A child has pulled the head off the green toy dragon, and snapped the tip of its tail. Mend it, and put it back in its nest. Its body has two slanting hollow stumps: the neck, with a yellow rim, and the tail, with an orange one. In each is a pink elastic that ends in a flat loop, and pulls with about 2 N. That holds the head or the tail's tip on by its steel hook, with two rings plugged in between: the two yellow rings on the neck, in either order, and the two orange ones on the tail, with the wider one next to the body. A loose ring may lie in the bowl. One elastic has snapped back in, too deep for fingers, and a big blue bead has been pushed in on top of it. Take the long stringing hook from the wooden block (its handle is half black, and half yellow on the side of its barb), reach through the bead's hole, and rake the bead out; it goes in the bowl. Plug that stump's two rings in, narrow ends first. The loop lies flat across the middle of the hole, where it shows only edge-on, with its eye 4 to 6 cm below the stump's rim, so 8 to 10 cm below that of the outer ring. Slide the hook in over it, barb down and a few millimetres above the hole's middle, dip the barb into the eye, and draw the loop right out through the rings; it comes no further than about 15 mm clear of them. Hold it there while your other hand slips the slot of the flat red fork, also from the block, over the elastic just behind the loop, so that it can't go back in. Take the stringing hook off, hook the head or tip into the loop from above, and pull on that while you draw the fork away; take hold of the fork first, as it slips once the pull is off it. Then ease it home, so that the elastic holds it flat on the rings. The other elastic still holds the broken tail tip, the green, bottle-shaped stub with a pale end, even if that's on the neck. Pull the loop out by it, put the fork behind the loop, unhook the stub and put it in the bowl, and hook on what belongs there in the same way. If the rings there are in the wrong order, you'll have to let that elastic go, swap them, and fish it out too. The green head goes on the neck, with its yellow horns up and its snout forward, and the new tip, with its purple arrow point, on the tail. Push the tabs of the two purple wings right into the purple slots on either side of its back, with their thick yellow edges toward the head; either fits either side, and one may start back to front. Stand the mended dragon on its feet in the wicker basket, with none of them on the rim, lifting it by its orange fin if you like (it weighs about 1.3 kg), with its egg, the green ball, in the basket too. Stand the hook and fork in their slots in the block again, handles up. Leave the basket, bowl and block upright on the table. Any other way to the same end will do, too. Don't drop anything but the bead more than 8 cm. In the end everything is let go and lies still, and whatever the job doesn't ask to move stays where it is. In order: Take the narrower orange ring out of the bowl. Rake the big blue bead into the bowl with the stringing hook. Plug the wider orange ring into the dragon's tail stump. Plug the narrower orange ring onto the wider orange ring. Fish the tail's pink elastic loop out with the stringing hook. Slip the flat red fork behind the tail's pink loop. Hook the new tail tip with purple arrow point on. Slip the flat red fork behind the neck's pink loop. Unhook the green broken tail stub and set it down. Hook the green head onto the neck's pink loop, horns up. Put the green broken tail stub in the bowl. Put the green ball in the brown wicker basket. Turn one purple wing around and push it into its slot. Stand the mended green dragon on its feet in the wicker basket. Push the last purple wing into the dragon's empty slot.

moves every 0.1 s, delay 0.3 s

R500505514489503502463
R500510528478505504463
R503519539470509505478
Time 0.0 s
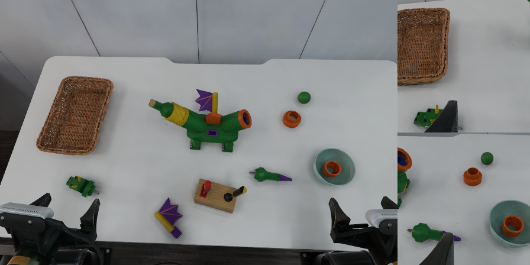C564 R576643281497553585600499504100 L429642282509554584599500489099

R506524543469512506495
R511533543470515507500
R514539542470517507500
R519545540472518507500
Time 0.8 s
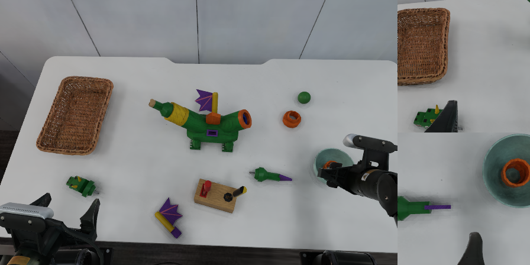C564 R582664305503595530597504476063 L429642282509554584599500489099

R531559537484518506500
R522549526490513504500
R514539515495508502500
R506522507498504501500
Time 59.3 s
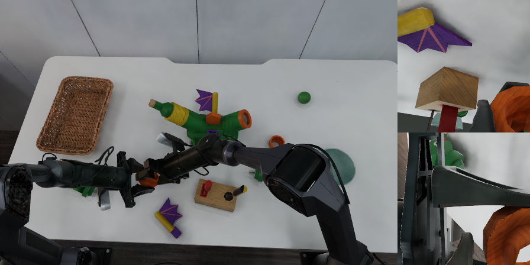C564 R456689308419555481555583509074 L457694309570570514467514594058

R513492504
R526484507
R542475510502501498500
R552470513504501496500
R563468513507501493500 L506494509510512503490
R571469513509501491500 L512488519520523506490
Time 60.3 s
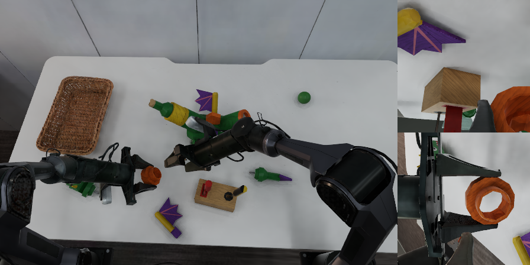C564 R482674314422562488561578513074 L460693311570570512481503598058

R583481508515509483500 L526473524532535507490
R584482507516510483500 L527472523532535507490
R584482505516512482500 L529471522532535507490
R584482504517513481500 L531471520532535507490
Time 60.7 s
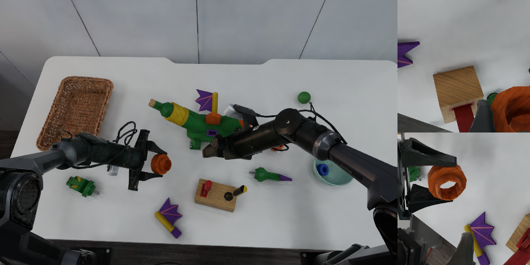C564 R508664318433574503573566520074 L468686319569572507520471594058

R585482501517515480500 L533470519532535506490
R585482499517517479500 L534470517532536506490
R585480495517519478500 L535470516532536507490
R585479491516520478500 L536471514531535507490
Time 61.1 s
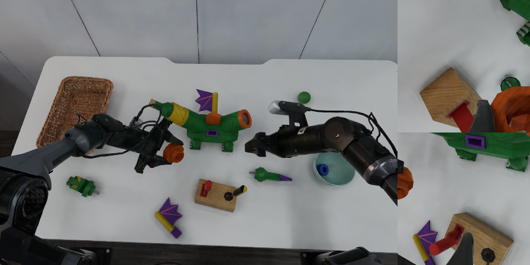C564 R535657319450583525586546520074 L479678325566575505555447564058

R583477484515521477500 L537472512531535507490
R582476480515521477500 L539473511531535507490
R555484486510515484500 L540474511531535508490
R528492494505507491500 L541474511531535508490
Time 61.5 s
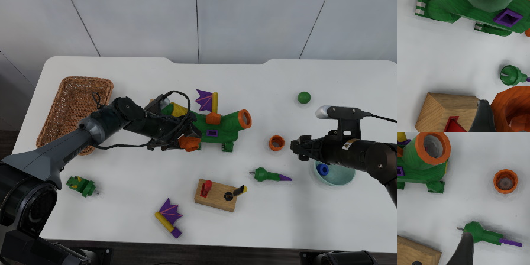C564 R562650316478584549597521507074 L491669330563577506576437517058

R508498499502502497500 L542476512532534509490
R503500501 L543478512532533509490
R502500501 L546481514533532510490
R502499502 L547484516533532511490
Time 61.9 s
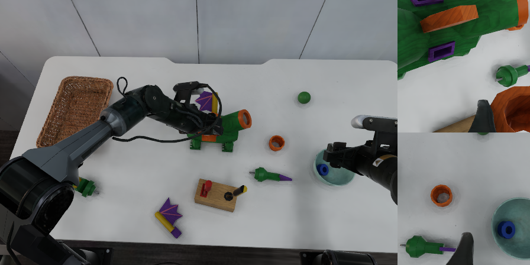C564 R578645312500581559600505494074 L505662333559580507577446466058

R501498502 L549490519534531512490
R501498502 L550495520534530513490
R501498502 L552505525535528514490
R500499502 L554514529535526515490
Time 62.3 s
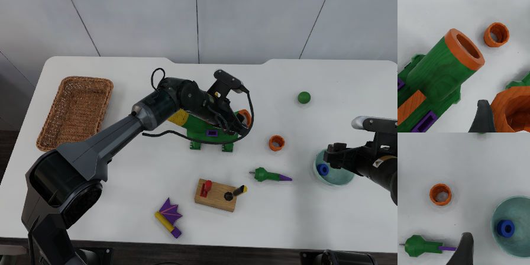C564 R579646312500581559600505493074 L521658337554583514560473425058

L542522529531521514490
L529527527526516512490
L509519521517509506490
L497507517510504501490
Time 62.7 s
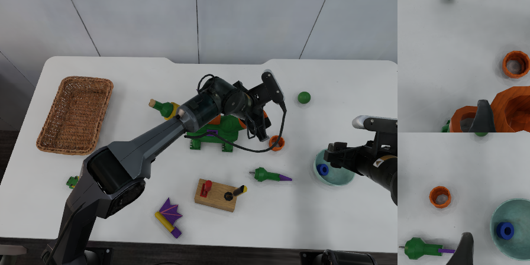C564 R579645312500580560600505493074 L539664344548584527533512406058

L490498513506501498490
L487495512505499497490
L491489511505499496490
L497484509504499495490
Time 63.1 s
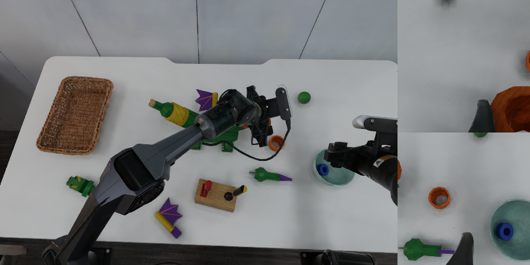C564 R579645312501580560600505492074 L541677347542584533518528406058

L501482508504499495490
L502481506504500496490
L502482506503500496490
L502483506503500496490
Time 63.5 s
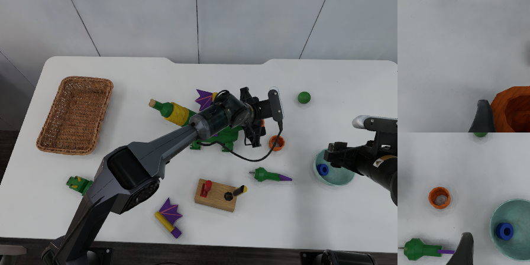C564 R579645312501580560600505492074 L538678349542584535519529406058

L502486506503499497490
L501490505502499497490
L500494503
L500497502
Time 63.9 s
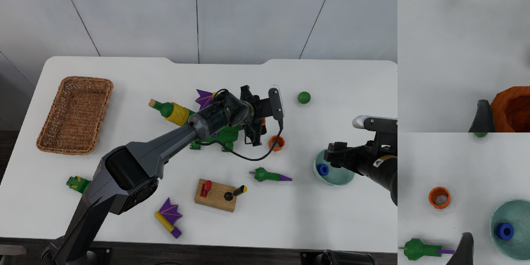C564 R579645312501580560600505493074 L539675350544582536519531407058

hold
hold
hold
L498504500
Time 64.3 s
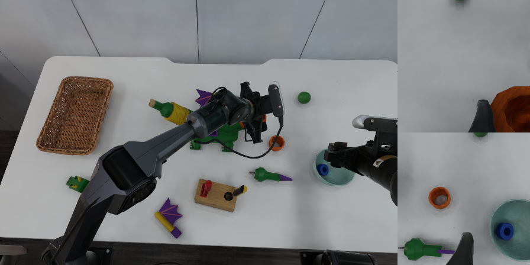C564 R579645312501580560600505493074 L539674351545581537520532407058

L497507501
L495509501
L494510501
L496507501
L498503501
hold
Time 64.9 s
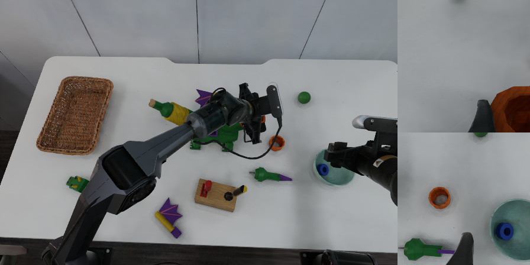C564 R579645312501580560600505493074 L538675351545581537521531407058

hold
L497502499
L495505499
L495505500
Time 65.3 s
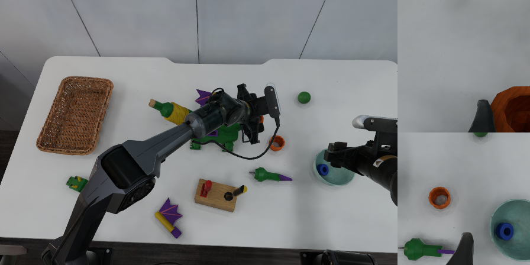C564 R579645312501580560600505493074 L537676351545581537521531407058

L494505501
L493506501
L494506500
L494507500
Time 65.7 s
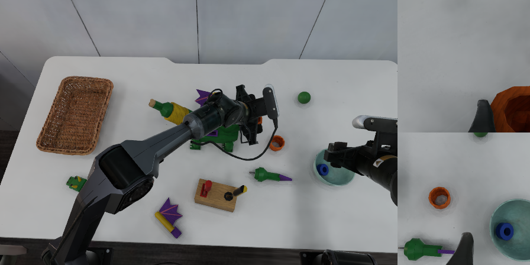C564 R579645312501580560600505493074 L536677351546581537521531407058

L494506500
L495505500
L497504500
L498502499
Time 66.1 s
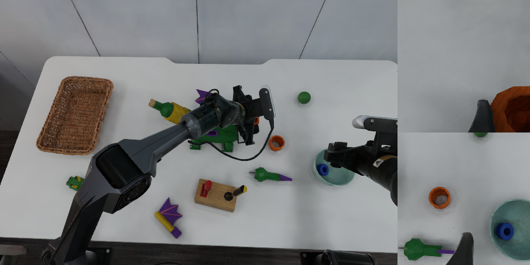C564 R579645312501580560600505493074 L534679351545581537521531407058

hold
hold
hold
hold
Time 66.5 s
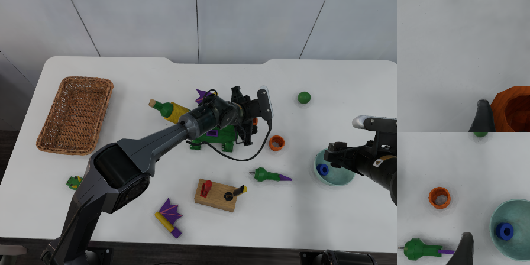C564 R579645312501580560600505493074 L534679351546581537521531407058

hold
L499502500
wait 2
L500501499500501501514
L500501499500501501514
L500501499500500500511
hold
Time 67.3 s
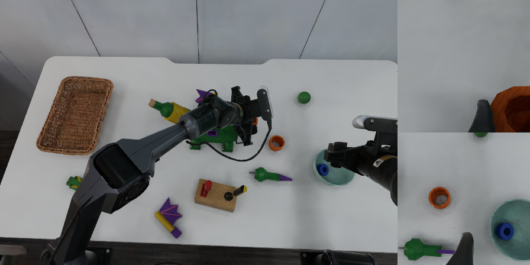C564 R579645312501580560600505493074 L534679351546581538521531407058

hold
hold
hold
R489520517493487498494 L493488494
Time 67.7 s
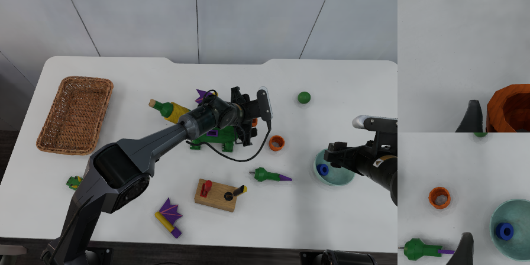C564 R579645312501580560600505493074 L533680351545581537520531407070

R477541535486475496494 L485476488
R468557544484466495500 L479466486
R465562546485464496500 L476461487500499499500
R466565542488465497500 L457462498498492499500
R467565540491465497500 L439464508495485498500
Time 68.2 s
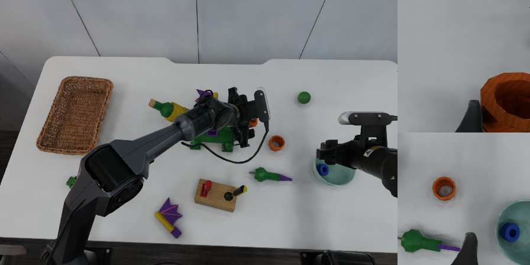C564 R575654318494586551600502508069 L530676348545581537520531407070

R468566538495465496500 L425467514494479498500
R469567537497465496500 L419468514494476497500
R476554529500475497500 L418471509495475496500
R483541522501485499500 L418473505497475496500
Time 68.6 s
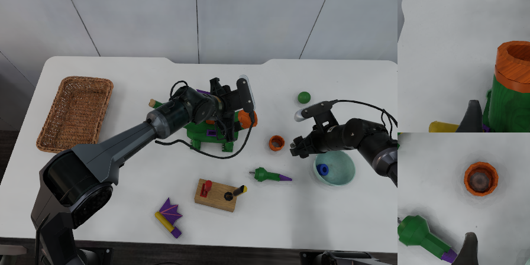C564 R565677331481593530588503547069 L516662348543581540530529409070

R491521513502494500500 L445484503498483498500
R495508508 L473493501499491500500
R497500504 L492501499
R498499503 L497504498
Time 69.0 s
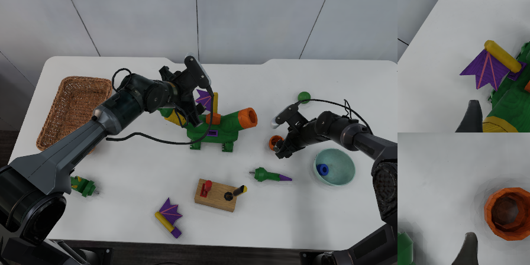C564 R558696338477595522573502569069 L490651352536580548556523420070

R498500502 L498503499
R498500502
hold
hold
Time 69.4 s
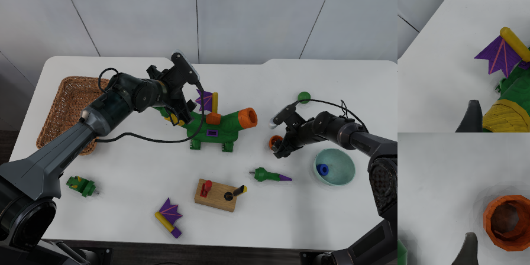C564 R557697339477594523572500569069 L486650352533580549560522423070

hold
hold
hold
R497512502
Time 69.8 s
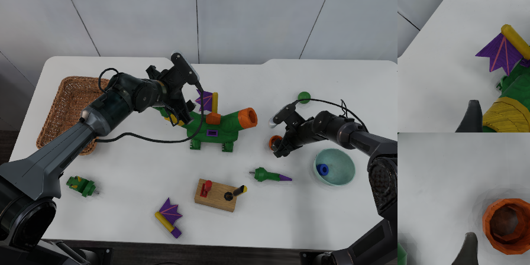C564 R557697340476594524572501569069 L485650352533581549560523423070

R494523506499498500500
R494524507
R495519507
R498509505
R499503504
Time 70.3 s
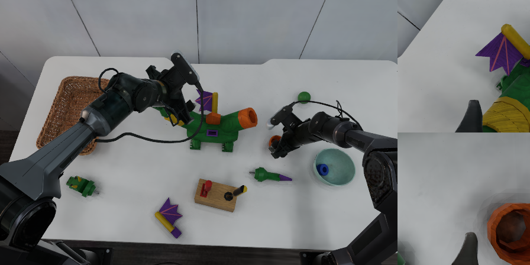C564 R556701340476595522571502570069 L485650352532581549560523423070

R500500502
hold
R501500501501501500460
R501500501501500500460
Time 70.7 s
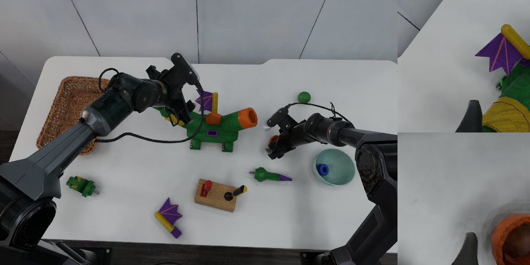C564 R555705342476595522571502571069 L485650352533581549560523423070

R501500500500500500460
R501501499500500499460
R501501499500501500460
R501501499500500500460
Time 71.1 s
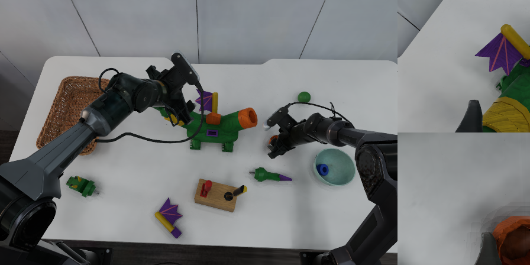C564 R555705342476594523571501571047 L485650352533581549560523423070

hold
hold
hold
hold
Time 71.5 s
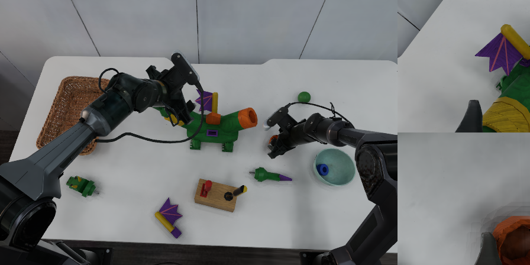C564 R555705342476594523571501571047 L485650352533581549560523423070

R501482498499502502490
R502464498499504504490
R497447497497511516490
R494438499495516527490
R485434503496517537490
R478434506498514541490
R474434513501511543490
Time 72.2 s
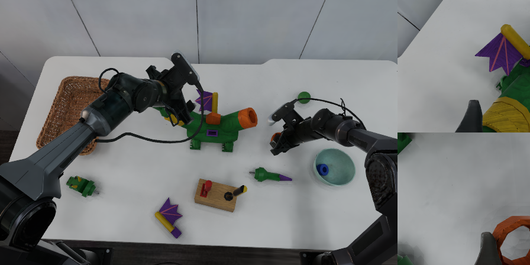C564 R555695341469592522575509565047 L485650352533581549560523423070

R475434518503509544490
R477445520504507538490
R480458519505505532490
R481480513503502519490
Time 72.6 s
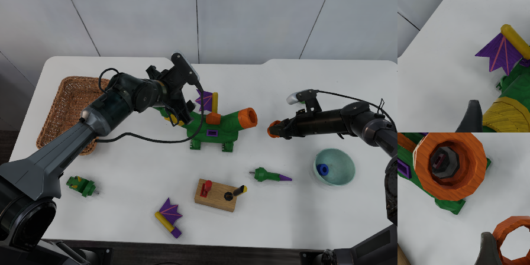C564 R549673344433568529572550548047 L485650352533581549560523423070

R483494507503500510490
R483503503502499504490
R482507501
R488505501
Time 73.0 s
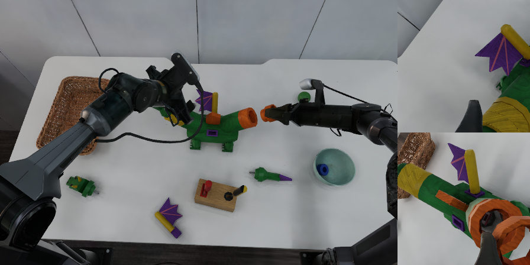C564 R545665349420549535560566545047 L485650352533581549560523423070

R494502501
R497499501
R498498500
R498498500
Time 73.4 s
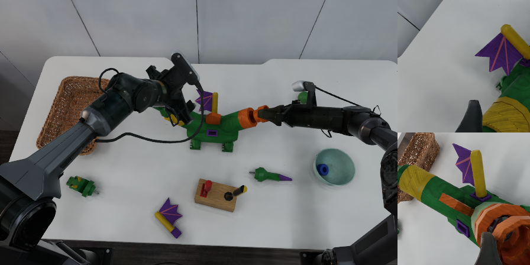C564 R540668350419547535559566546047 L485650352533581549560523423070

R498498500
R498498500
R498498500
R499498500
R499498500
hold
R497501500
R494504501
R495503501
R497502501
R500502501
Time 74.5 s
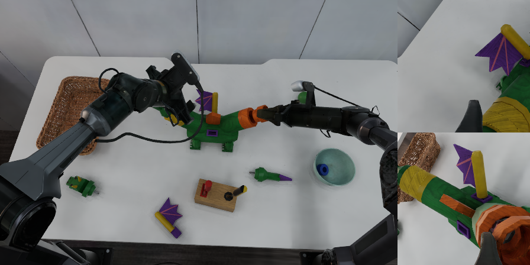C564 R539668350419546535558566547047 L485650352533581549560523423070

R501502501
R501502501
R501502501
R501502501
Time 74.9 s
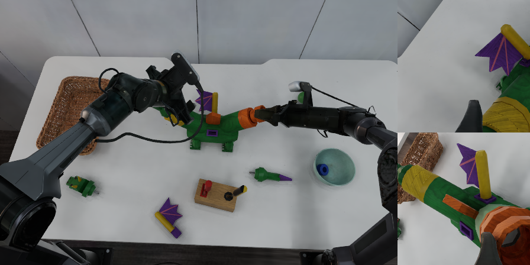C564 R538668350418546535557567547047 L485650352533581549560523423070

R501502501
R499503501
R496504501
R496504500
R495505500
R494506499
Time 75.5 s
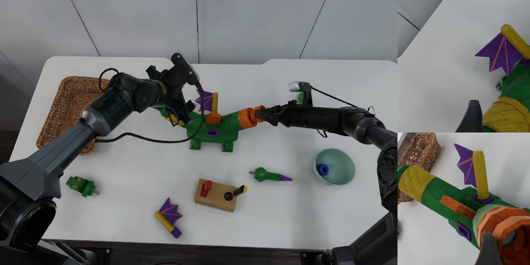C564 R538669350419546535558566547047 L485650352533581549560523423070

R493506499
R491508499
R490510498
R491509498
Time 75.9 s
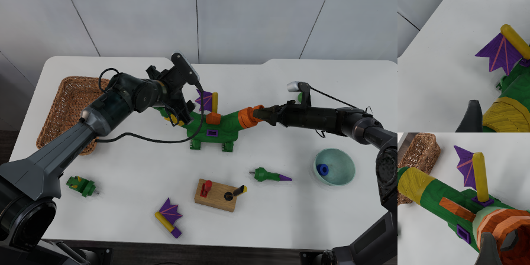C564 R537669351419546536558566548047 L485650352533581549560523423070

R496504499
R498501499
R499501499
R499501499
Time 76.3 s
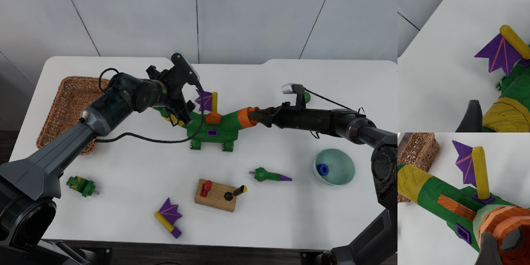C564 R535671351419546535558566547047 L485650352533581549560523423070

R499501499
R499501499
R499501499
hold
R499501499500500500514
R499501499500500500514
R499501499500499500511
hold
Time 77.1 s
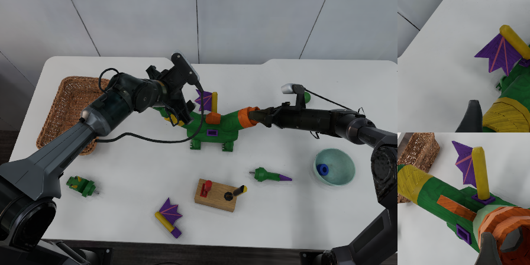C564 R535671351419546536558566547048 L485650352533581549560523423070

R502498501
R502498501
R501498501
R501498500
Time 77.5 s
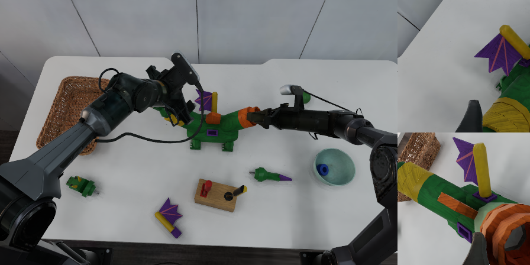C564 R534672350419546535558566547059 L485650352533581549560523423070

R500498500
hold
R500498501
hold
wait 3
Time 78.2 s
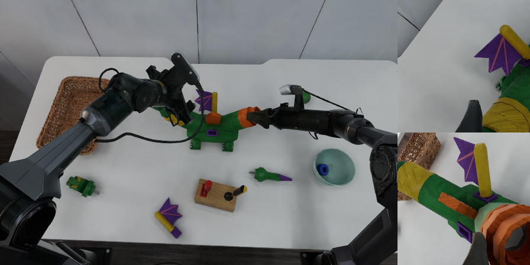C564 R534672350418546535558566548059 L485650352533581549560523423070

R513492494500500499500
R525484489
R520470480499493489500
R508461472498485479500
R504459468495487470500
R506462466492492465500
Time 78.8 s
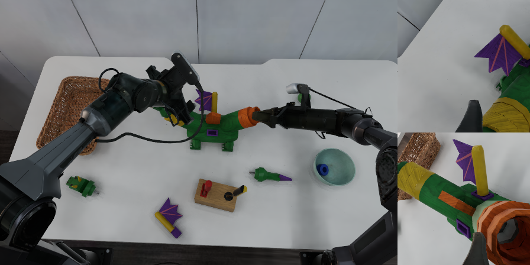C564 R539669349419548534559565548059 L485650352533581549560523423070

R511467467491504464481
R515470469492513464481
R513472472496522469490
R510473474500527473500
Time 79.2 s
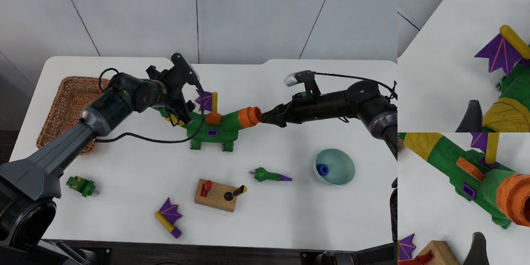C564 R541653338439577520572544554050 L485650352533581549560523423070

R502478475504530481500
R496482476507531487500
R485491472509529494500
R478499468510527498500
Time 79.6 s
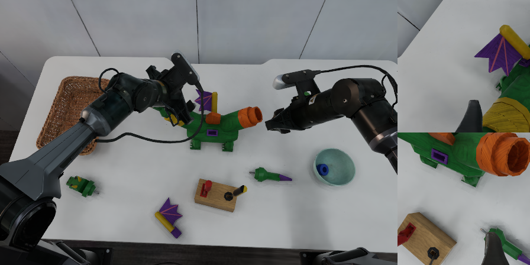C564 R542645328474593527593517532040 L485650352533581549560523423070

R470511461510522503500
R465519456510518507500
R465529449508512509500
R465534445507507511500
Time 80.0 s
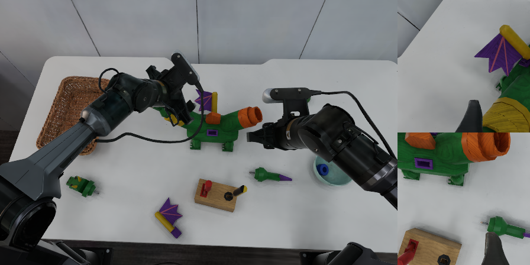C564 R536644318489591539599508508040 L485650352533581549560523423070

R472540444505503511500
R478544443503500510500
R485538467502499507500
R489531492501499505500
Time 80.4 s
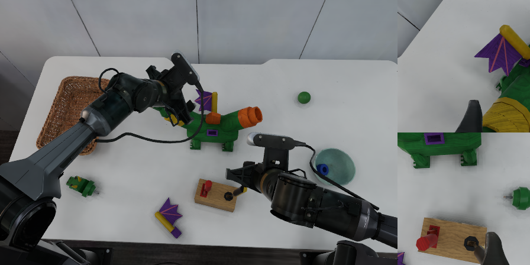C564 R526654300490588547599513495040 L485650352533581549560523423070

R491526508501498503500
R491525511
R493517507
R495510503
